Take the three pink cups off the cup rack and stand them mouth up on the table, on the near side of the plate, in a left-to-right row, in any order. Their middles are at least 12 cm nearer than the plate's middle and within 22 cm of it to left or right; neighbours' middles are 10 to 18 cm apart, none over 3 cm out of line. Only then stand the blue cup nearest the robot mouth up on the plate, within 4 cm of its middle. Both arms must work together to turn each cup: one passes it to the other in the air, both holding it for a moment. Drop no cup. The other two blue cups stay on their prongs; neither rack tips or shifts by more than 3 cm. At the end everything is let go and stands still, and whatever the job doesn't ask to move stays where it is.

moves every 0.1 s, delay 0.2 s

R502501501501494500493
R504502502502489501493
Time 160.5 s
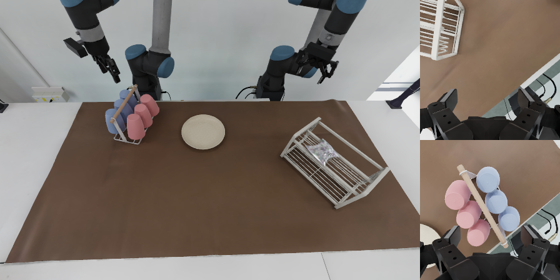C556 R402628409499600499424500565085 L606628417499600501423499564085

R507504504503479501493
R510505505504471502490
R514507507506460503500
R517508509507452503500
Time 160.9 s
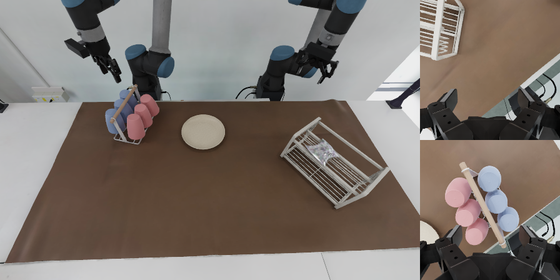C556 R402628410498600500421499561080 L606628417499600501423499564085

R519510510508447504500
R520511511509443504500
R521512511509442504500
R521512511510441504500
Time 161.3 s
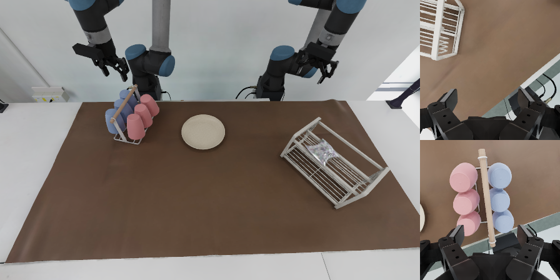C556 R406629411495600503403494525075 L606628417499600501423499564085

R521512511510440504500
R521512511510440504500
R521512511510440504500
R521513511510440504500
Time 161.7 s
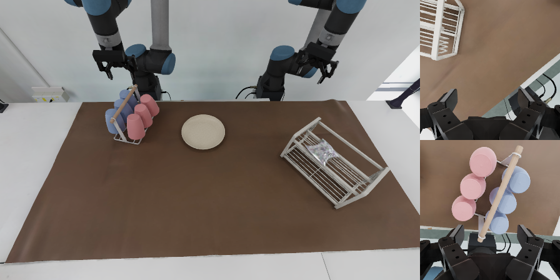C556 R411631413488599506403490476075 L606628417499600501423499564085

R521513511509440504500
R521513511509440504500
R520513511509440504500
R520512511509440505500
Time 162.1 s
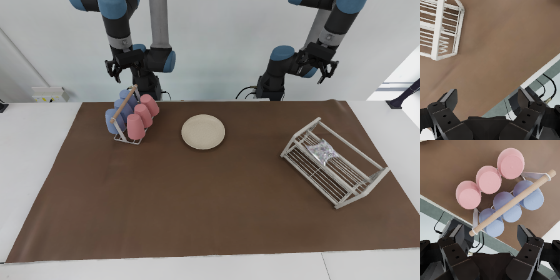C556 R416634416482598506428491431075 L606628417499600501423499564085

R520512511509440505500
R521512511509440505500
R521512511509440505500
R521511511509440504500
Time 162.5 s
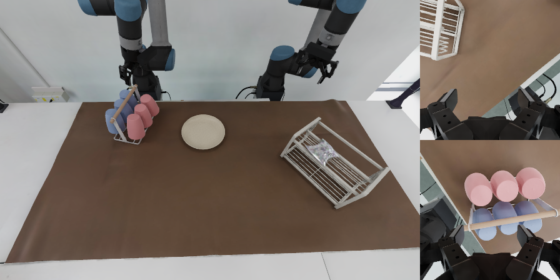C556 R421636418476597502470495405075 L606628417499600501423499564085

R521512511509440504500
R520513511509441504500
R517524509508448504500
R513535508507456504500
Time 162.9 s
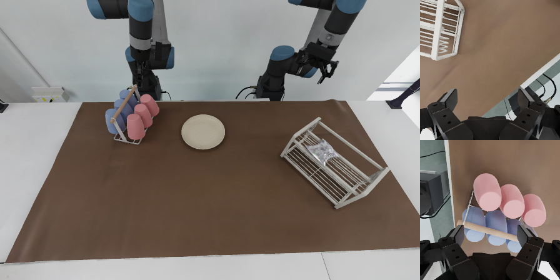C556 R426638420473596496520502402075 L606628417499600501423499564085

R508540506505469503500
R504542504503480502500
R501533503502488501500
R500523503501494501500
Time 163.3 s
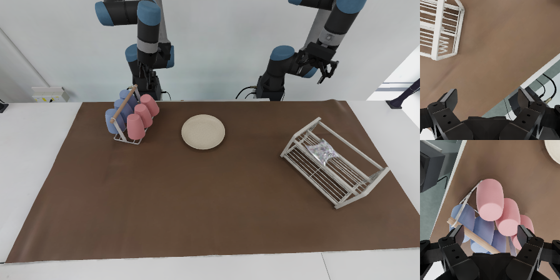C556 R429645422473596491555508417075 L606628417499600501423499564085

R500514503501497500500
R500508502
R500505502
R500504502
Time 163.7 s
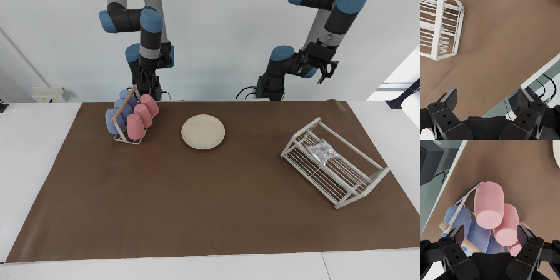C556 R430650422473596489561508421075 L606628417499600501423499564085

R500504502
R500503502
hold
hold
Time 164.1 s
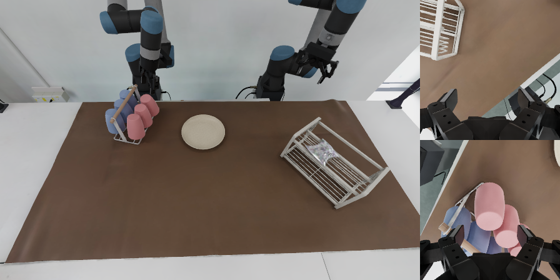C556 R430651422473596490561509422075 L606628417499600501423499564085

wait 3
R498506499
R496513498
R493524498
R491533497
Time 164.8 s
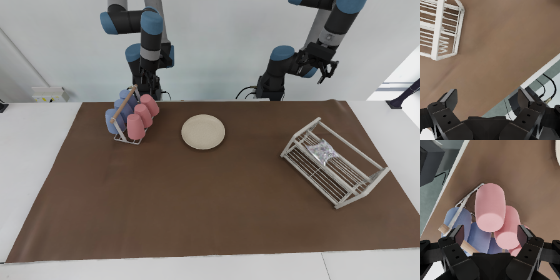C556 R430652422473596490561509422075 L606628417499600501423499564085

R489539497
R489542496
R489539497
R490536497
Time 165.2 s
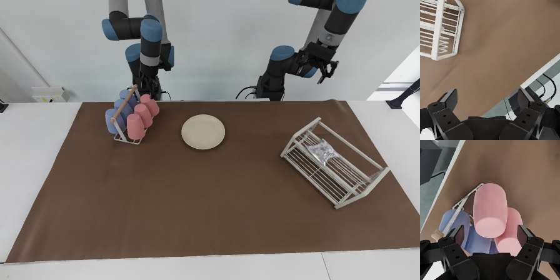C556 R428659422473596490561509421075 L606628417499600501423499564085

R492528498
R494521498
R496514499
R498508499
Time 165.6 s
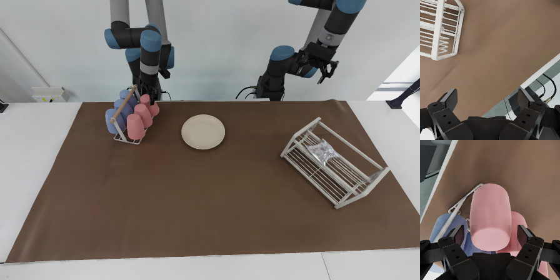C556 R425668421473596490561509421075 L606628417499600501423499564085

R499505499500500499460
R499503499500500499460
R500502500500500499460 L490499499498500502500
R500501500 L480499498496501504500
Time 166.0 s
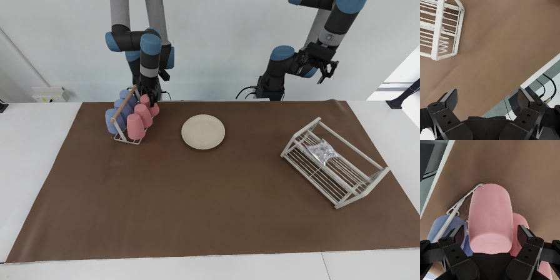C556 R425671421473596490561509421075 L606628417499600501423499564085

R500495500500500500460 L463498497492501508500
R500488501500500500460 L448497496489502511500
R500474500500500500460 L430495495485503515500
R500461499500500500460 L417494494482504518500
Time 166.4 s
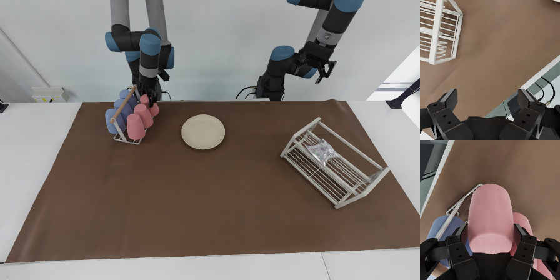C556 R424671421474596490561508421063 L603628416497600499423499564085

R500443499 L405493494479504521500
R500428499 L398492494478504523500
R501412498500500499490 L394491494477504524500
R503400498501500498490 L391491494477505525500
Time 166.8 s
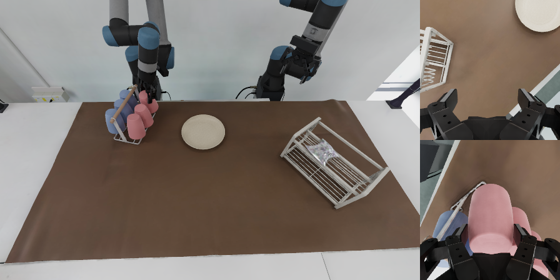C556 R424663421474596491561509421063 L584627414483597484425498566085

R517417490511501487490 L391490495476505525500
R532437483520502476490 L390490495476505525500
R544459476529504466490 L390490496476505525500
R553474470534504460490 L391490496477504524500
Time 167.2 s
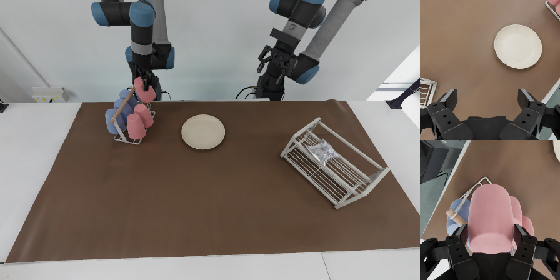C556 R426643420477597494561509422063 L558625412464587466428497569085

R557482467537505456490 L391490496477504524500
R559485464538505455490 L391490496477504524500
R559486463539506454490 L397491497478504523500
R559486462539506454490 L402492497479504522500
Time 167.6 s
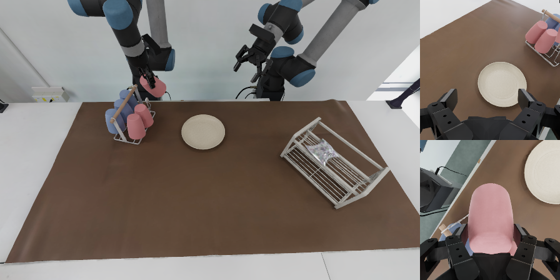C556 R438636414508597521562512423063 L531623410446569451431498573085

R559487461540506454490 L414493498481504520500
R559487461540506454490 L425495499484503517500
R557487461539505455490 L441496500487503513500
R556487461538505456490 L453497500490502511500
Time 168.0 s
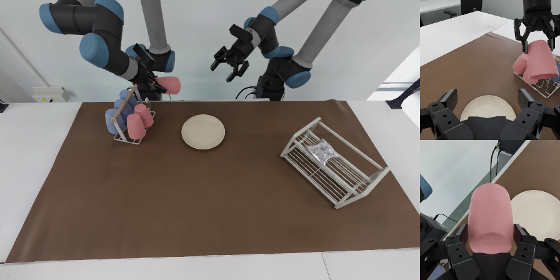C556 R452633406543575551564514425063 L508620408434548443434499575085

R550488464534505461490 L468498500493501507500
R544490467530505465490 L479498501496501504500
R535492473524504472490 L488499501497501502500
R528494479519503478490 L493499501
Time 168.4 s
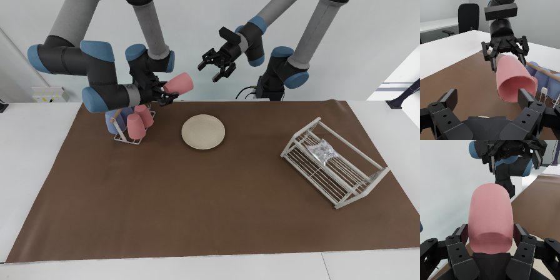C556 R466630398566535567567514427063 L496620407429537440435500576085

R519496486513502485490 L495499501
R512497491508501491490 L497499501
R507498495504501495490 L497499501
R504498497 L498499501
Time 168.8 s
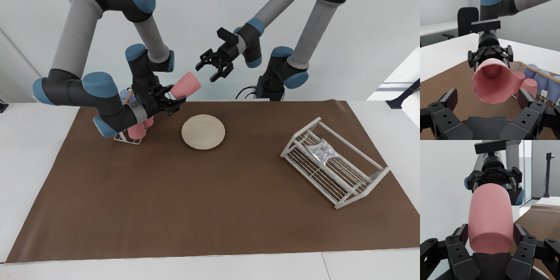C556 R473629392572509569567513427063 L494620407428535439436500576085

R502499499
R502499499
hold
hold
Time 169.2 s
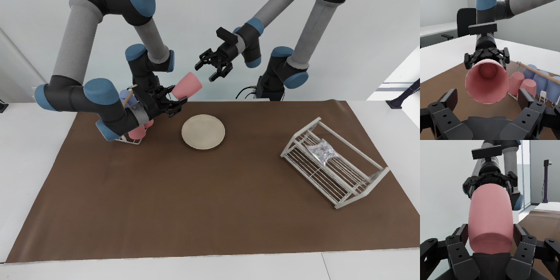C556 R474628391573505568567513427063 L493619408428534440436500577085

hold
hold
hold
hold
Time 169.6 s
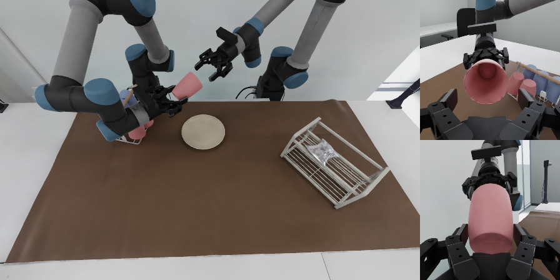C556 R474628391573505568567513427063 L493619408428534440436501577085

L494501493500500501500
L488503485500500502500
L479507478
L474510473
L473512472
L474512474
L479510478
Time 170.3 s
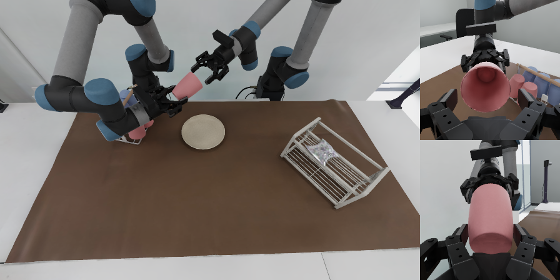C556 R474628391573505568567513427063 L489621404427534440436500577085

L484508482
L490506487
L495504491
L498503494500500500460
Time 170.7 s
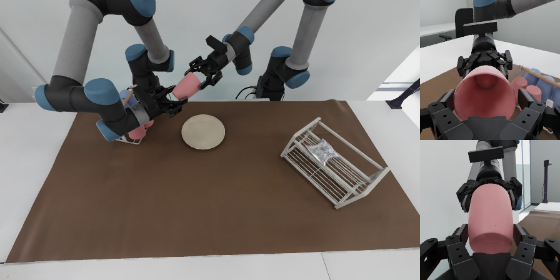C556 R474628391573505568567513427063 L483623399427533440436499577085

L500502495500500500460
L501501496500500500460
L501501496
L500501498500500500460
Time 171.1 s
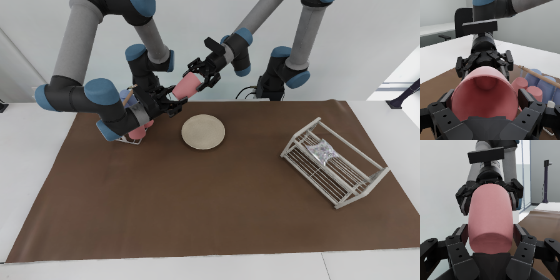C556 R474628391573505568567513427063 L482624398427533440436499577080

L500501499500500500460
L500501499500500500460
hold
hold
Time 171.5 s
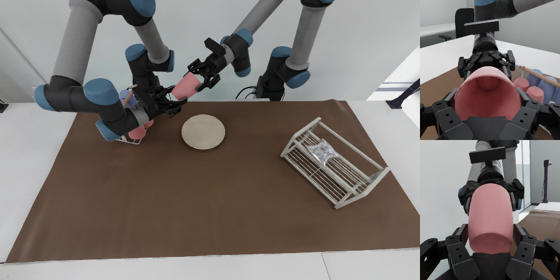C556 R474628391573505568567513427063 L482624397427533440436499577075

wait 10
R501499501500499500516
R501499501500499500516
R494499494500499500516
R487498488500499500516
R473499479498499503516
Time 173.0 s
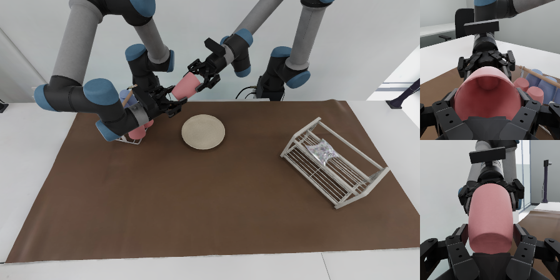C556 R474628391573505568567513427063 L482624397427533440436499577075

R460500471496500505500
R455505482487499515500 L507503505502499497490
R453510494478499524500 L513506510505499494490
R455513509470499532500 L524512519509500488490
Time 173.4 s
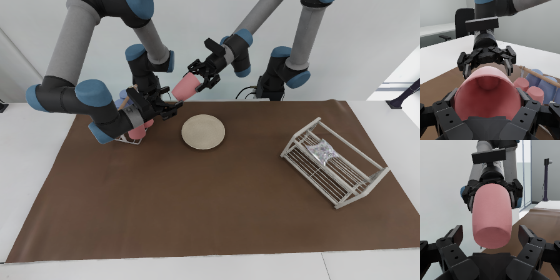C556 R469628387572508569568513427078 L482624397427533440436499577075

R457515518465499538500 L533516528513500484490
R459516524463499540500 L545523539519500477490
R460517526462499542500 L556528548523500472490
R460517527461499542500 L565533556527501468490
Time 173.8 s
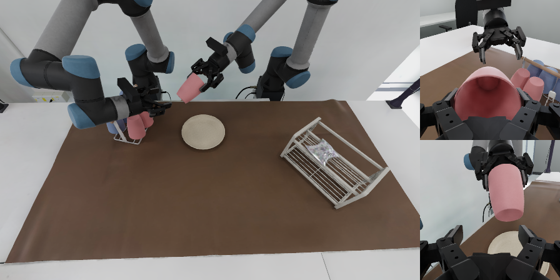C556 R458631388566539565566513426078 L487627400431543442436500576075

R460516527461499542500 L573536561529501464490
R459515527461499542500 L577537565530501463490
R459515527461499542500 L580538567531501461490
R459514527461499542500 L581537567531500461490
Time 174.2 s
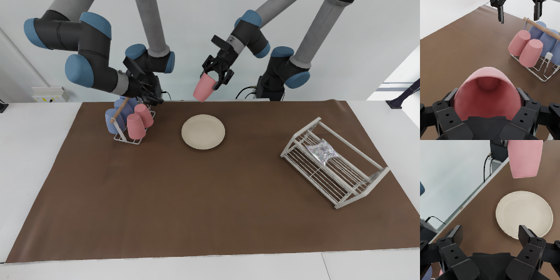C556 R448636395544577547563511423078 L501634412446571454436500576075

R459513527461499541500 L582537568532500461490
R460514527461499541500 L576544563530500463490
R461514527461499540500 L571552559528500466490
R465524522466499535500 L555562546521500474490
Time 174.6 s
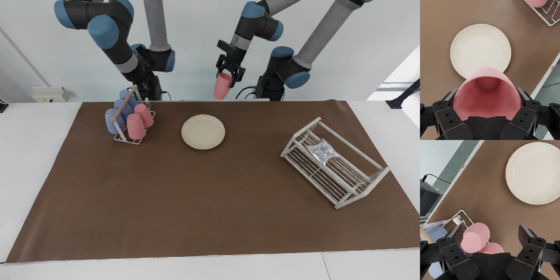C556 R438640402512598518561507421078 L520645427473593477436500577075

R470534518472499529500 L541570534516500481490
R478537512480499520500 L526570521510500488490
R485538507487499513500 L516567512506500493490
R492528504493499507500 L509555506503500497490
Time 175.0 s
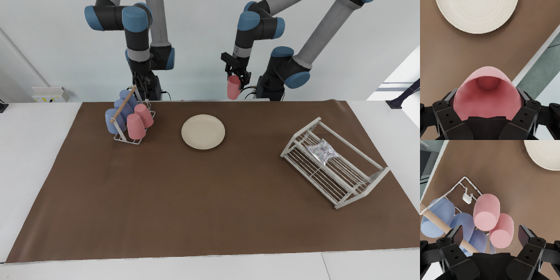C556 R429645407482598490561503420078 L534659439496600496436501577075

R496519502496500503500 L505544503
R499510501 L503529502
R500506501 L501518501
R500503501 L501510501
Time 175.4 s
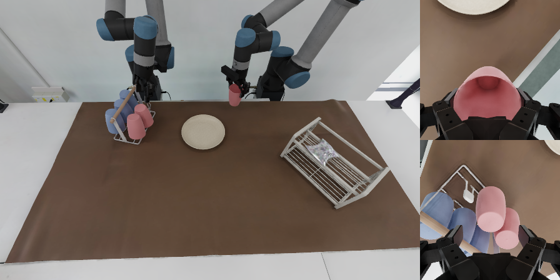C556 R426652409474595481561501421078 L537672441500600500436500577075

L501505501
L501503501
hold
hold
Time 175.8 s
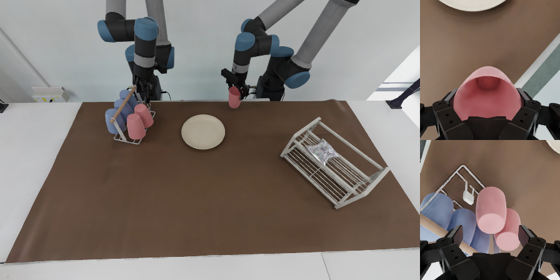C556 R426654409474595481561500420078 L537676441500600500436500577075

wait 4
R498506497 L499504500
R496513495500499499500 L499508501
R493524493500498499500 L499514501
R490532491500497498500 L500519502
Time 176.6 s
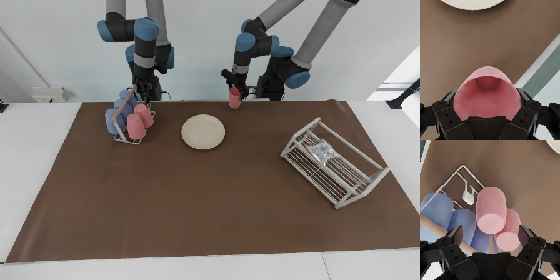C556 R426654409474595481561500420078 L537676441500600500436500577075

R489538491 L500520502
R488541491 L500520503
R489539492 L500517503
R491535493 L499513502
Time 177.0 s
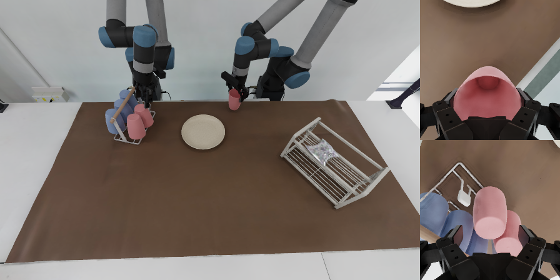C556 R424659407476595480562499422078 L537680441500600500436500577075

R493528494 L499509502
R495522496 L499505501
R496515497 L499503501500500499514
R497510498 L499501501500500499510
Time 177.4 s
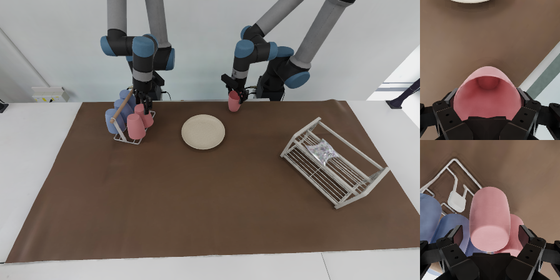C556 R422669405476595480563499422078 L538684442500600500436500576075

R498506499501500500460 L499501501500500500510
R499504500501500500460 L499500501500501500510
R499503500501500500460 L499495501500501500510
R499502500 L499490500
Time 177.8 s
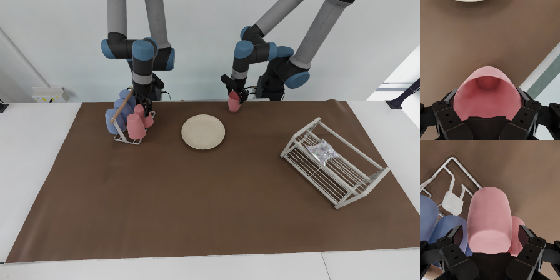C556 R421671404476595480563499422078 L538684442500600500435500576075

R499497500500501500460 L500480500
R499491501500501500460 L500471500
R499478501500501500460 L500459499
R499465500500500500460 L499449499
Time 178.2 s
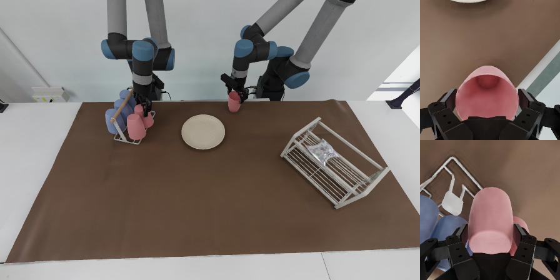C556 R421671404476595480563499422062 L537682442501600500436500577085

R499446500 L492441493496500505500
R499431499 L484436487492500510500
R500416500 L473437478486500517500
R500404500 L464440471481500523500
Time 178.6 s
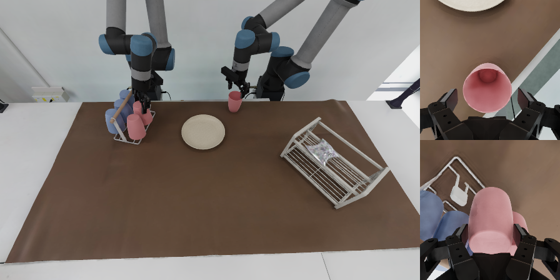C556 R421664405476595481563500422062 L537672442500600499436500577085

R514417497508500489490 L457442466478500527500
R527434494517500479490 L453444463476499529500
R541455492525500468490 L451445462475499531500
R550470490531500462490 L451445461475499531500
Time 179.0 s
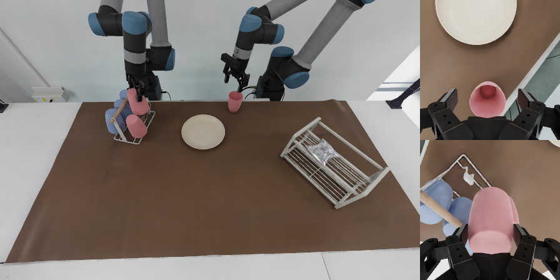C556 R422645404479596483563500422062 L529658435483597485436501577085

R554479488534500458490 L451445461475500531500
R557484487535500456490 L451445461475500531500
R557486485536500455490 L451446461474500531500
R557486484536501454490 L452446461474500531500
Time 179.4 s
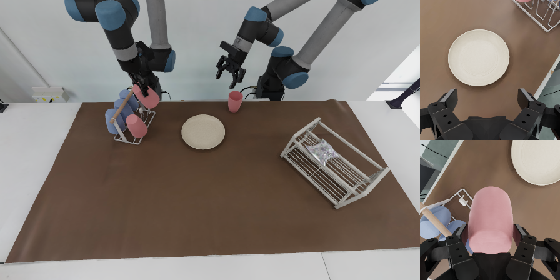C556 R433637402507599507563501423062 L516645426460585466436500577085

R557486484537501454490 L454449463475500530500
R557486483537501455490 L457451465477500528500
R557486483537501455490 L463457469480499525500
R556486482537501455490 L469463473482499522500
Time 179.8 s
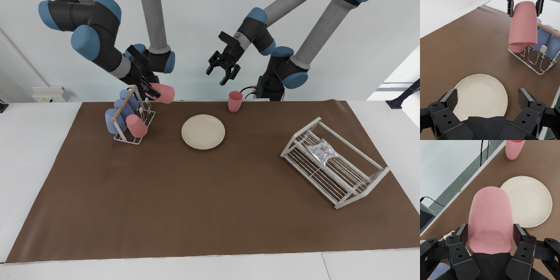C556 R447635400542583537564501423062 L504632417440563450436500577085

R554487482536501456490 L476470477486499517500
R553487481535501457490 L482476481489499514500
R547489483531501461490 L490483486492499509500
R543490484528501466490 L495489489495499506500
